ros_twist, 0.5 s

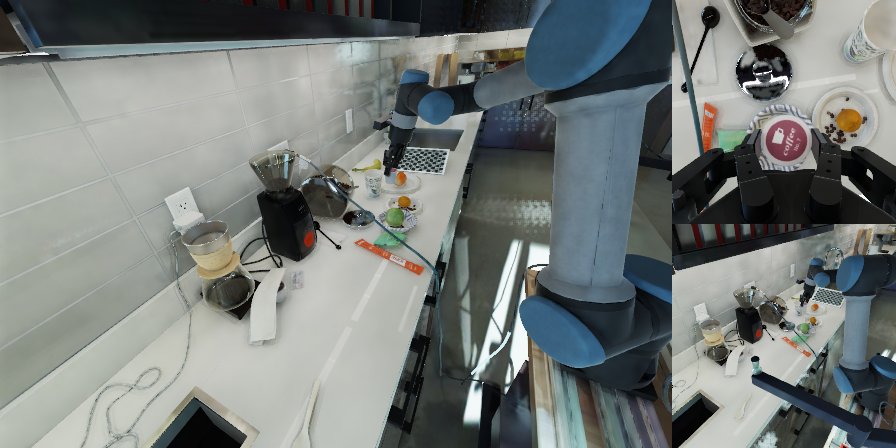R 568 -338 227, 22 -3 -97, -13 -99 0, 47. Camera 288 525 591, 44 -72 -54, -88 -47 -8

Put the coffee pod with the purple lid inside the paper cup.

twist: {linear: {x: 0.104, y: -0.141, z: -0.002}, angular: {x: 0.00, y: 0.02, z: -0.54}}
gripper: {position: 0.007}
